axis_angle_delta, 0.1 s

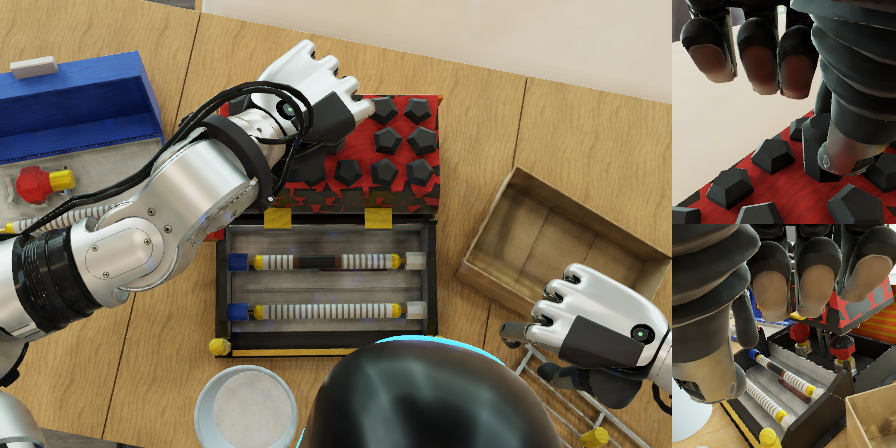R 180 -152 204, -28 31 -91, -53 -84 -12, 24, tips -11 -87 136, -12 -123 137, 0 -89 87, 13 -92 84, 29 -94 79. L 326 41 227, 3 -11 -99, 83 -55 9, 23, tips -7 86 142, -9 121 144, 3 86 87, 16 91 87, 32 92 84. Camera 149 27 879, 16 0 -99, 18 -98 3

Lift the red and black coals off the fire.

right position: 0.1 0.0 0.2; rotation: 0.00 -0.95 -0.30 0.4; gripper: 2.2; index: 0.0 -0.1 0.0
left gripper: 0.0; index: 0.0 0.0 0.0
